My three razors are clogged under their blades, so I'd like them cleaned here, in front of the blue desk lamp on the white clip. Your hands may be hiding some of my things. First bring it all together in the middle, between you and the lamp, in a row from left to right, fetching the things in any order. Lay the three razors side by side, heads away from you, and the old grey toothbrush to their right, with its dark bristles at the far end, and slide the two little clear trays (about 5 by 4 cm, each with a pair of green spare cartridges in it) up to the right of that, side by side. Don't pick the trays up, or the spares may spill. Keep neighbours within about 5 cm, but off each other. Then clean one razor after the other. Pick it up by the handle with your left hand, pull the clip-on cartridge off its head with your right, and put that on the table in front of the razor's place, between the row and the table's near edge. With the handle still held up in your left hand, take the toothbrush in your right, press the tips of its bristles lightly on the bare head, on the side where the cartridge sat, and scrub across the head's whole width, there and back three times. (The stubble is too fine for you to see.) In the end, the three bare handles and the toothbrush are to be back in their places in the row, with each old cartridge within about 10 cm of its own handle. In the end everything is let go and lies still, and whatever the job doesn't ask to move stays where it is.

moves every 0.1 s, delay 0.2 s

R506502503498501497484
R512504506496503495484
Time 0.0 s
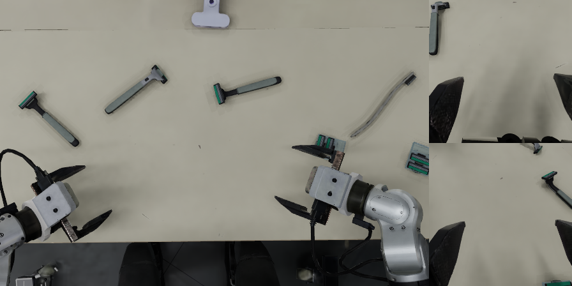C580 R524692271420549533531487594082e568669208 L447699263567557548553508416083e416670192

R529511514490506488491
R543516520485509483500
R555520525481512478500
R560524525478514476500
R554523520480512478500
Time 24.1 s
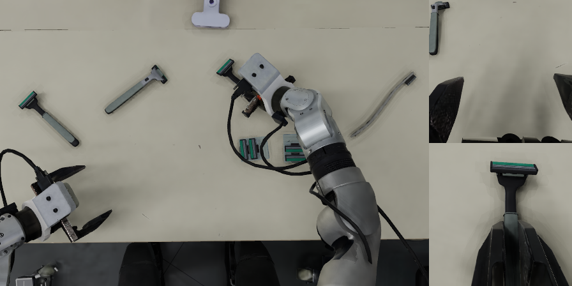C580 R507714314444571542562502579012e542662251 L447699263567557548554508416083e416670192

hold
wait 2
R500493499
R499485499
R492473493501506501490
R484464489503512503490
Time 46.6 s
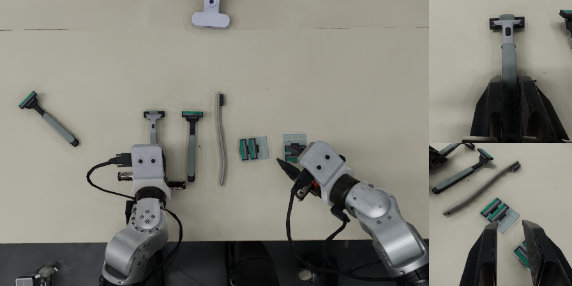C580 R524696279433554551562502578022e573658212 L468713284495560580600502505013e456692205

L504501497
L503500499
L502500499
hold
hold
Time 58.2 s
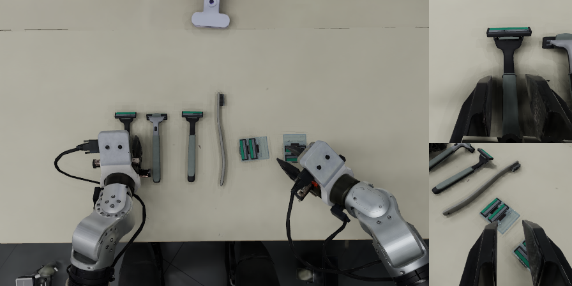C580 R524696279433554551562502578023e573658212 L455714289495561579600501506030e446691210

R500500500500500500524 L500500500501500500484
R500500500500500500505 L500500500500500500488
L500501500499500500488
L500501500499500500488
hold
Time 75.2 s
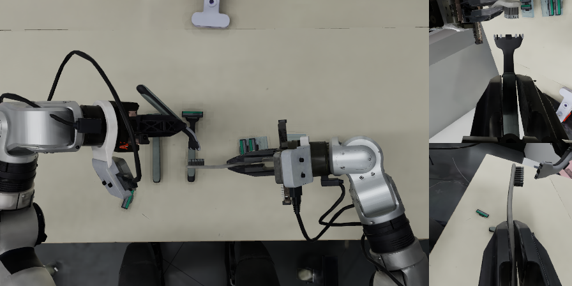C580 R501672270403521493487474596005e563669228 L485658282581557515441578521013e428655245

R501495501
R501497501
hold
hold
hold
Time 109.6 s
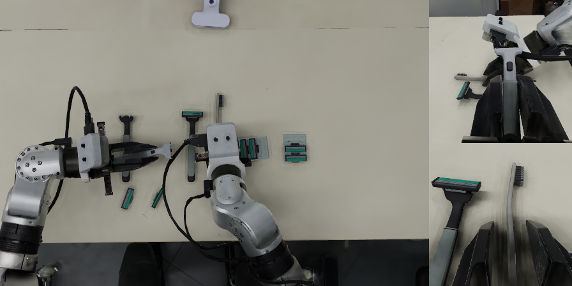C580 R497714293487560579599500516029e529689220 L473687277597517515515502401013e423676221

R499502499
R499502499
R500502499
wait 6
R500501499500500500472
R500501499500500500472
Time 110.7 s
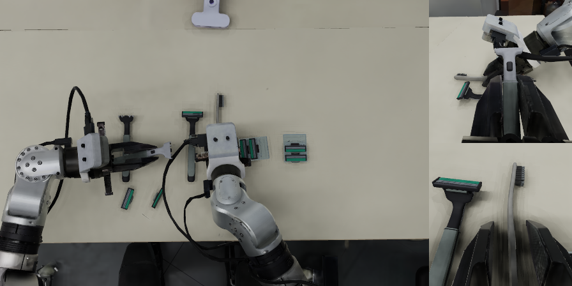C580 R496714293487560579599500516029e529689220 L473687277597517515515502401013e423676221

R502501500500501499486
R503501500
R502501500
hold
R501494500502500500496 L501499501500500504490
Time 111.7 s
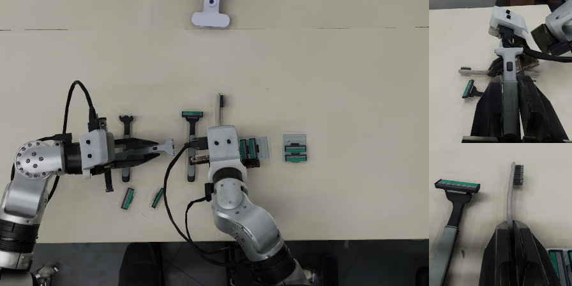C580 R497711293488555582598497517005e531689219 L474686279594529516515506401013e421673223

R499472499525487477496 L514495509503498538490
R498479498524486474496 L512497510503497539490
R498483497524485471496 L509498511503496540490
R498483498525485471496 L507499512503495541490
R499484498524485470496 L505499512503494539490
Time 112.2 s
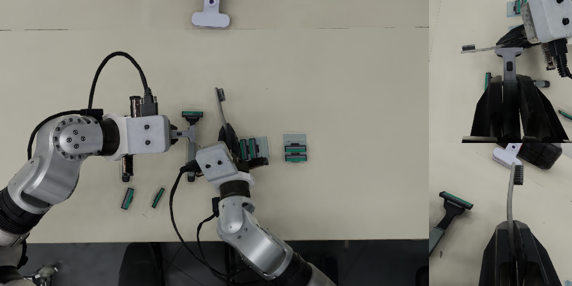C580 R500701292486530594587458527005e542687219 L482678284567572519506520402013e423656239

R499484498524485470496 L502499514504493538490
R500485498524485470496 L498499514504493531490
R500486497524485470496 L497498514504494525490
R501486497524485470496 L495499511502495514490
R501486497524485469496 L496499508502496506490
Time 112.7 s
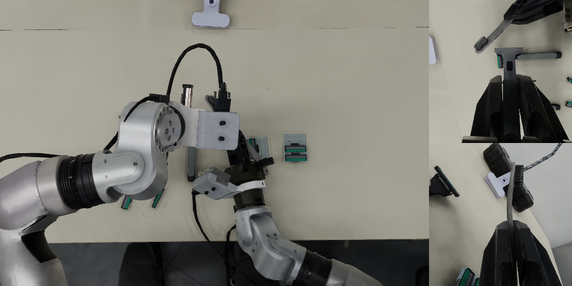C580 R502697291470505595545412518005e554679224 L487675287518596524493525404013e441637253

R501486497524485469496 L496498506502497501490
R501487496523486469496 L499496505502498500490
R501484496520488474496 L500496505
R501481496517490478496 L500496505503498500490
R500479497511493487496 L500496505
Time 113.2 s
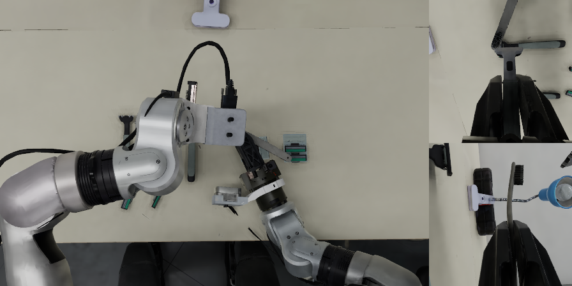C580 R504694289451493587503400494005e561672228 L486676288512596523493524403013e445634254

R498477496507496493496 L501497503
R498482499504498498496 L501498501e500494499
R498487502504499500496 Le500494499
R499491503 L500501499
R499492504 L499502500
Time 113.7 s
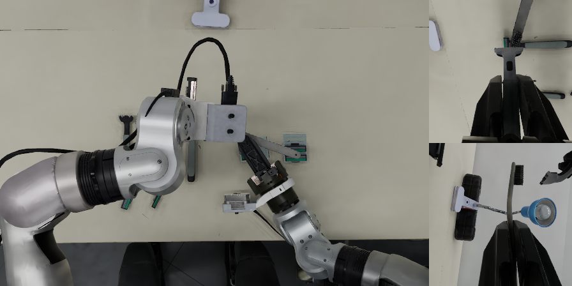C580 R505689287443493582487402482005e564666228 L487674289512596527495528404013e446633254

R500492504
R500492504
R500493503
R500495502
R500498501
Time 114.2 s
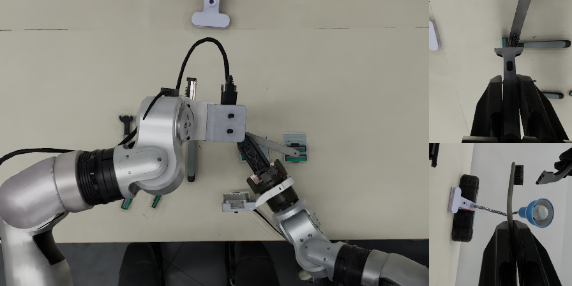C580 R504688287443491581488403481005e564666229 L486675289511596526495527404013e446633253

hold
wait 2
R499495500
R498489501
R498488500
R498490499
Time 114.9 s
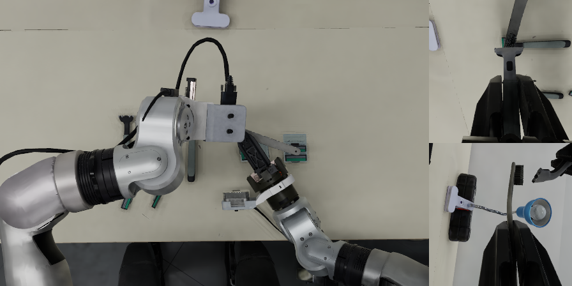C580 R504686288443490581488403480005e565666229 L486675289511596526495527404013e446633253

R499493498
R500493498
R500495499
R500496499
R499497500
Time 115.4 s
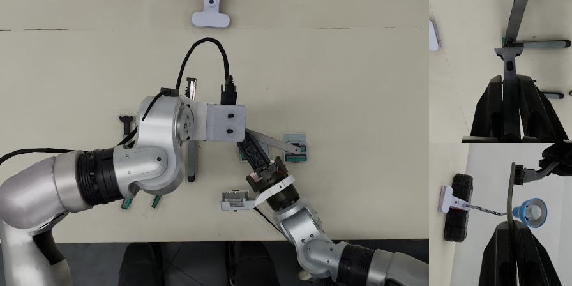C580 R504683287443491581487403480005e566664229 L486675289511596526495527404013e446633253

R499497500
R499497500
R499497500
R499497500
R499498500
R499498500
R499498500
R500498500
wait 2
R499500496
R499501493
R499501490
R499502488
R498501494
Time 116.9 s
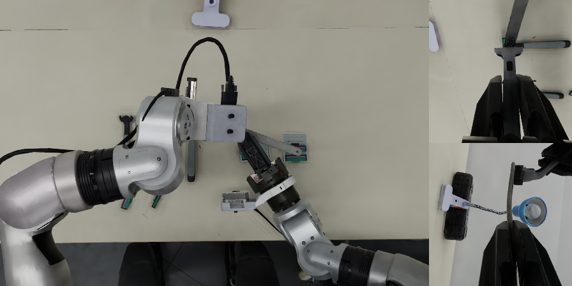C580 R504682286444491582487403480005e566664229 L486675289512596526495527404013e446632253

R498499501
R498497509
R498496516
R499495516 L500501498
R501496514 L501501498
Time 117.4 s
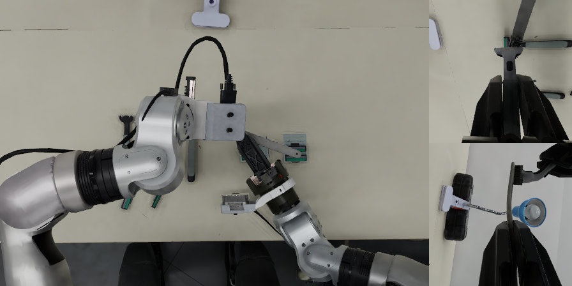C580 R504682287443491581487403480005e566664228 L486674290511596527496528404013e446632253

R501498505 L501501498
R501500498 L501501498
R501502489
R501504483
R500503483
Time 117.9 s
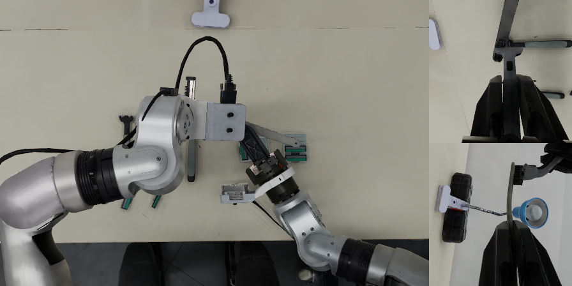C580 R504682289443491581487403481005e565664230 L486675289511596526495527404013e446632253

R499503485 L499500502
R498501493 L499500502
R498499501
R498497509
R498495516
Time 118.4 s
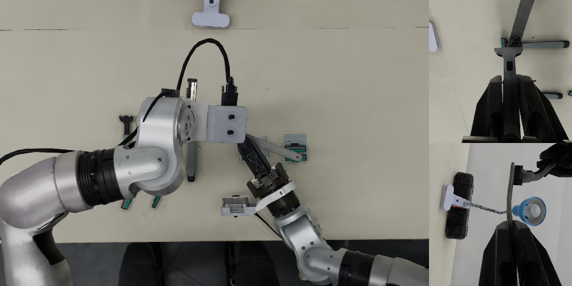C580 R504683285444491582487403480005e566665228 L486675289512596526495527404013e446633253

R499495516
R500495514
R501498505
R501500498
R501502489
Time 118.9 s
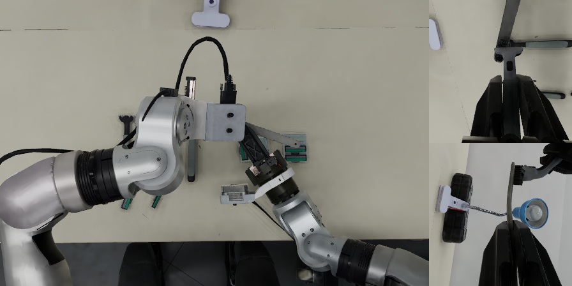C580 R503682290442491581487403481005e565664230 L486675290511596527495528404013e445633253

R501503483
R500503482
R499502484 L499499502
R498500494 L499499502
R498498501
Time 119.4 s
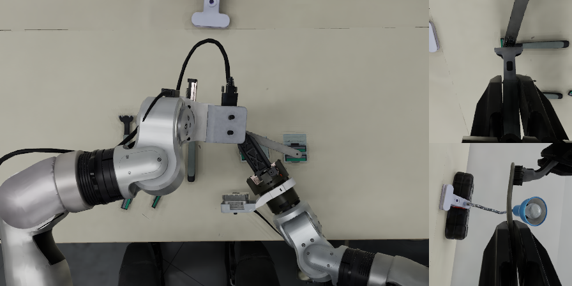C580 R504683285444491582487403481005e566665228 L487675289512596526494526404013e446633253

R498496510
R498495516
R499495517
R500495515 L501500498
R501498505 L501500498
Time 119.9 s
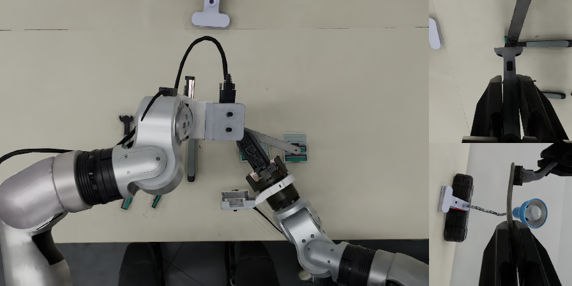C580 R503682289442491581487403480005e566664229 L486675290511595528496528404013e445633253

R501500497 L501500498
R501502489
R501503482
R500503482
R499503484
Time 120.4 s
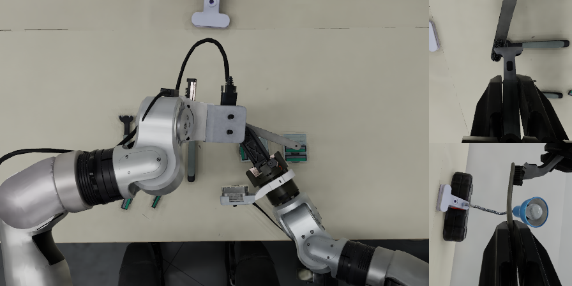C580 R504682288443491582487403481005e565664229 L486675289512596525494526404013e445633253

R498500494
R498499501
R498498506
R499498509
R499499507
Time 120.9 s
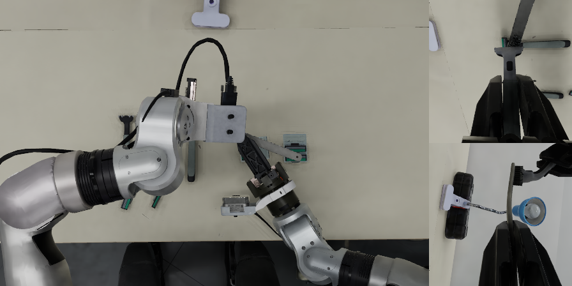C580 R504683286443491582487403480005e566665227 L486675289511596527495527404013e445632253

R500500504
R500500502
hold
hold
hold
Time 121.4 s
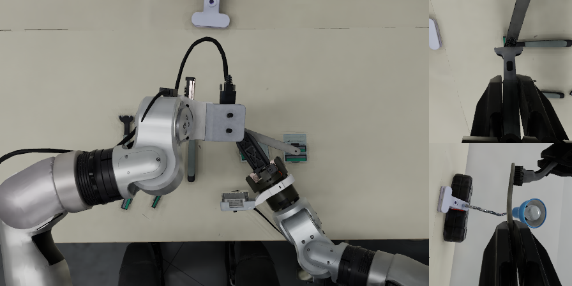C580 R504682287442491581488403480005e566665228 L486675289511596527495528404013e445632253

hold
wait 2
R501504501
R501508502
R500516505498501502496
R501525506495502504496
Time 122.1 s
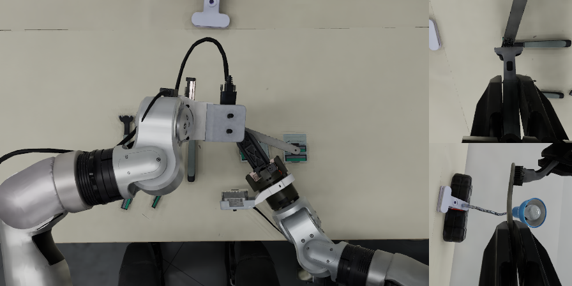C580 R503682288442489581489403479005e565666229 L486675289511596526495527404013e445632253

R501529507489506510496 L495496505
R502529506484508516496 L491492508
R501524504479511523496 L486489511
R501519504476512527496 L485487513
R500516503475513530496 L490491510
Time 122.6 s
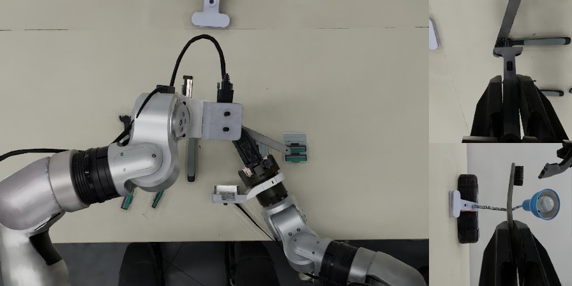C580 R502688290450488586505401488005e560672228 L484674290512596525495526404013e444632253

R498515502475512531496 L495494506
R497516502475512532496 L498496503
R497516501475512532496 L498496503
R496516500475511532496 L498496503
R495516499475511531496 L498496503
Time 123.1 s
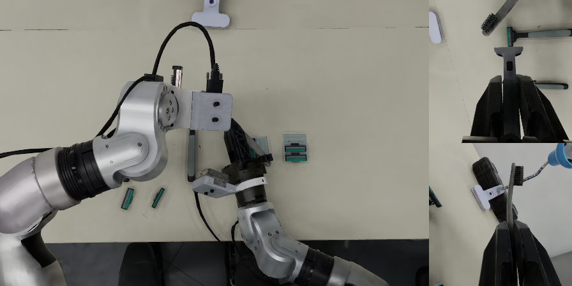C580 R501693292472500596550415515005e552681223 L482672292512596525494525403013e442631252

R493516499475510532496 L498497502
R492516498475510532496 L499499502e500494498
R491516498475509532496 Le500494498
R490516497475509533496
R490520496476508529496 L500502499
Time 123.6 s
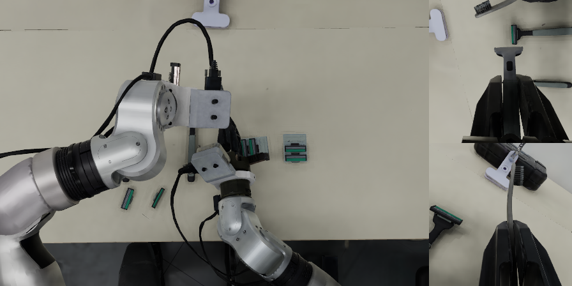C580 R499696294488526596590462522005e539688219 L481671293511596527495528404013e442630252

R489524495477506525496
R490531494479503515496
R490536494480500508496
R489534494485497503496
R488531493488496502496
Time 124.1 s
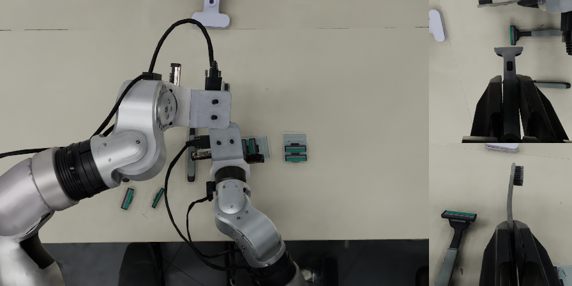C580 R499704295490549587599496514005e529689218 L481671293511596526495527404013e442629252

R487523493493495502496
R485515495496495503496
R485507495499495503496
R486504495499495502496
R486502494499495502496
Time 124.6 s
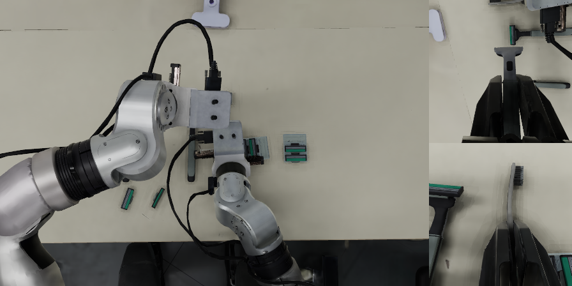C580 R500714295492560580599498512005e527689219 L481671293511596526495527404013e442629252

R486502494499495502496
R486502494499494502496
R486502494499494502496
R488502495499496501496
R493502496
R496502497
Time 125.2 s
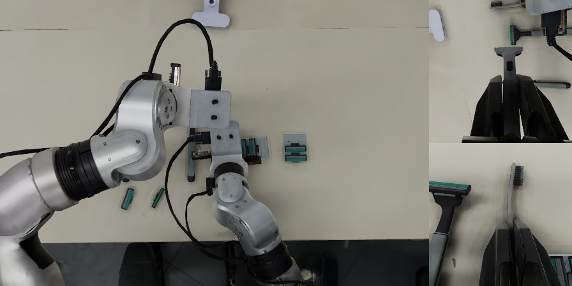C580 R498714294489560580599499515005e527689219 L481671293511596526495527404013e442629252

R499502498
R499501499
R500501499
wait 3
R500501499500500500520 L499502500499497498490
R500501499500500500520 L498504499499494495490
R500497500501500500514 L496510499499484489490
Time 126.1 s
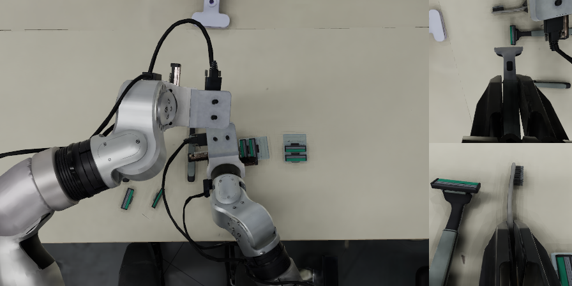C580 R497714294488560579599499516010e527689219 L481671293512596526495527404013e442631252

R500493500503499500500 L496515498499477484490
R500480500507499501500 L495518497500471479490
R501467502512499502500 L494517498501467477490
R510459499513493502500 L494515498504466476490
R518459495512487502500 L496515495505468476490
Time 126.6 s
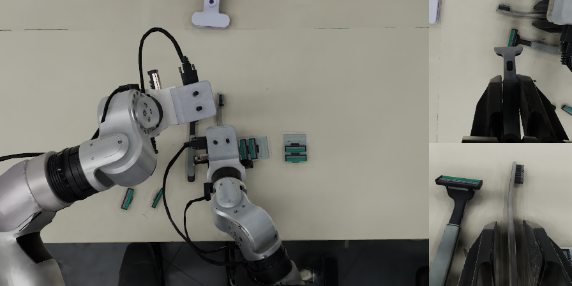C580 R496711293486556581598500518024e532689217 L477680294523591534537524410013e437643251

R530467486506475502500 L498517492507469476490
R538473480502467502500 L498514495511468476490
R545477477499463501500 L499509498515468477490e483546467
R543476477498462503500 L497507501519467479490e487543463
R536476485500469503500 L498509500521468482490
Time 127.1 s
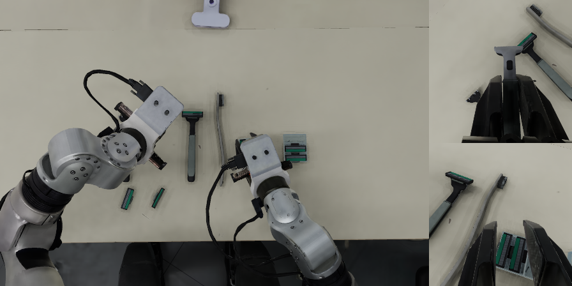C580 R512702284456555571584499554024e552682214 L472692292525578558583514446013e432665241

R533479491502476502500 L498511500523468485490
R519482500504487502500 L494511503522470489490
R513487505505495500500 L494513502518473491490
R507490508505500500500 L497519501508482494490
R508491508505501499500 L500527499499489496490
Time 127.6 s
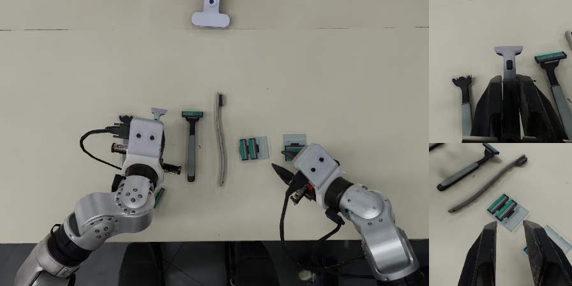C580 R522698277432555548561506579024e568669210 L469701291502555584600504494013e433682226

R508492508505502498500 L502529498494496498490
R508492508504502498500 L505529496492500499490
R506494506503502499500 L506521495494502499490
R504496504 L507514495497502499490
R502497503 L508506495
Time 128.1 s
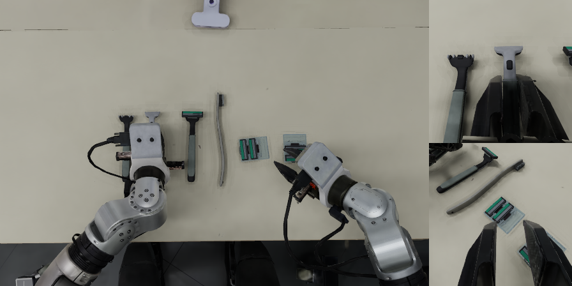C580 R523696278432554550561504579024e568669210 L467711292494559581600503506013e437686222

L508503495
L508502494499502498490
L508502494499503498490
L508502494499503498490
L508502494499502498490
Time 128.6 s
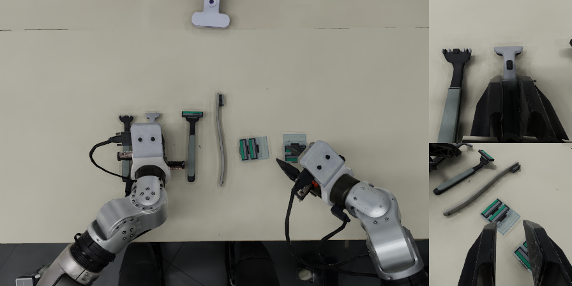C580 R524696279433553551562503579024e568668210 L467713292493559580600503506013e438686222

L507501495
L505501497
L503500498
hold
hold
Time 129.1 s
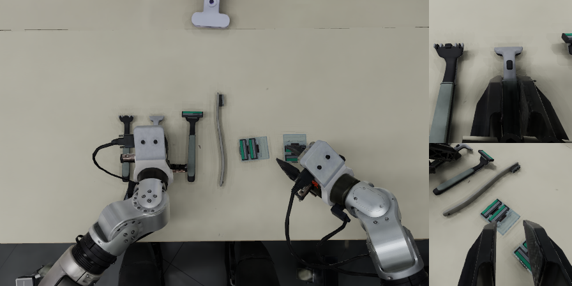C580 R524696279433553551562502579024e568668210 L468714291495560580600502505013e438686221

hold
hold
L500499500500500500519
L500499500500500500519
L500495501502500500514
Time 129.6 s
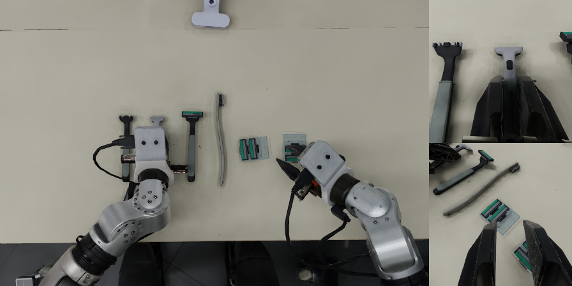C580 R524696279433553551562502579024e568668210 L469714291496560580600501504016e438686221

L499491501504500500500
L501478500508500500500
L501467501512500501500
L515465498513502500500
L526470494511503501500
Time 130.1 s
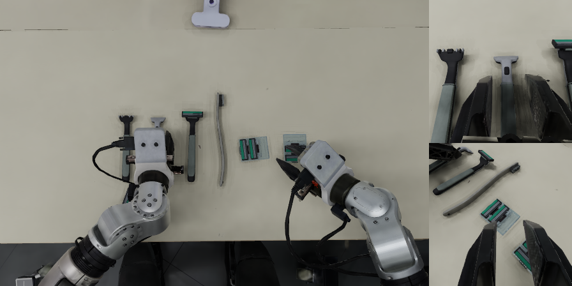C580 R524695279433553551562502579024e568668210 L470708291497554584600501503030e439687221

L535481492507504500500
L536490492504505501500
L522498495502503502500
L508501498
hold
